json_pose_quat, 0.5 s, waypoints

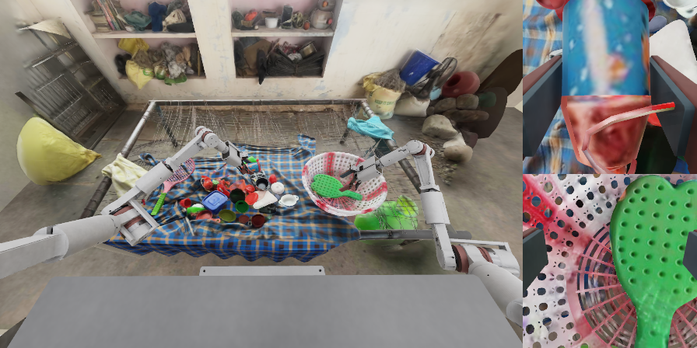R 605 -380 133, 13 46 -88, 95 -31 -3, 78. L 678 55 165, 20 -49 -85, -98 -16 -14, 48. Base. Camera 117 2 840, 61 0 -79, 0 -100 0
{"right": {"position": [0.605, -0.380, 0.133], "rotation": [0.154, -0.787, -0.566, -0.191], "gripper": 0.078}, "left": {"position": [0.678, 0.055, 0.165], "rotation": [0.124, 0.719, -0.638, 0.245], "gripper": 0.048}, "base": [0.000, 0.000, 0.000]}

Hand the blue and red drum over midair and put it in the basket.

{"right": {"position": [0.603, -0.269, 0.201], "rotation": [0.214, -0.736, -0.597, -0.236]}, "left": {"position": [0.620, -0.036, 0.214], "rotation": [0.130, 0.647, -0.696, 0.283], "gripper": 0.003}, "base": [0.000, 0.000, 0.001]}
